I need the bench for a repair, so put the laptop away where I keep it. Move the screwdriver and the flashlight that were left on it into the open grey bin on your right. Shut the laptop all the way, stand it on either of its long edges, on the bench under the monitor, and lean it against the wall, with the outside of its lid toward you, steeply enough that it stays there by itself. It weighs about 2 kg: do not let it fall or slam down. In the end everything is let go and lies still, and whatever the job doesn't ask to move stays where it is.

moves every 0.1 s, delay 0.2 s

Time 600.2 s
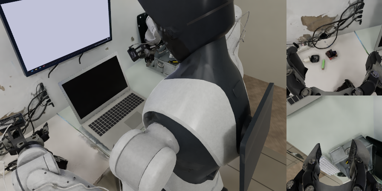C541 R501647481478595523457469585057e593580463 L392643358442528577580501560120e490671294

R476492482500496499500
R470489478501495499500
R481493487501497500500
R481493486500496500500
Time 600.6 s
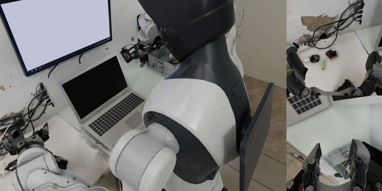C541 R491643473478595522451469581057e583573462 L392643358442528577580501560120e490671294

R476491482500496499500e475484492
R470489477501494499500e469482489
R481492486501496500500
R481492486500497500500
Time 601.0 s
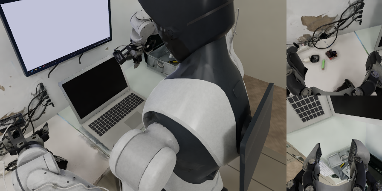C541 R484641467478595521446470579057e575569460 L392643358442528577580501560120e490671294

R476491481500496499500
R470489476501494499500
R481493485500496500500
R481493486500496499500
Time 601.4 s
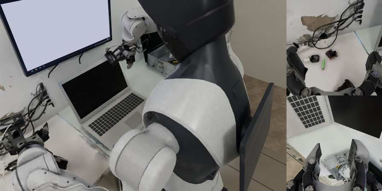C541 R475638460478595521442470576057e565565457 L392643358442528577580501560120e490671294

R476492482500496499500
R470489476500495499500
R481493485500496500500e482492486
R481493485501496500500e482492485
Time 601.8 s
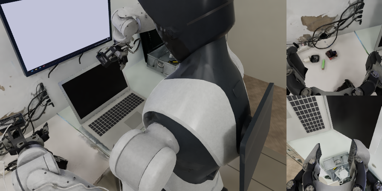C541 R466635453478596520437471572057e556563453 L392643358442528577580501560120e490671294

R477491484501496499500
R473489479500495499500
R481493485500497500500
R484495487500498500500
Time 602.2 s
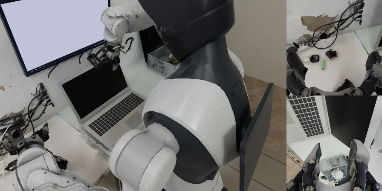C541 R456631445478596519431472567057e547561447 L392643358442528577580501560120e490671294

R485495488500497500500
R485495488500497500500e487495485
R488495491e489494485
R491495494501499500500
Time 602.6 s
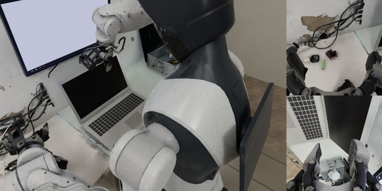C541 R450629440478596517429472564057e541560443 L392643358442528577580501560120e490671294

R493496495
R494497496500499500500
R494498496
R494498495500498500500e495496489
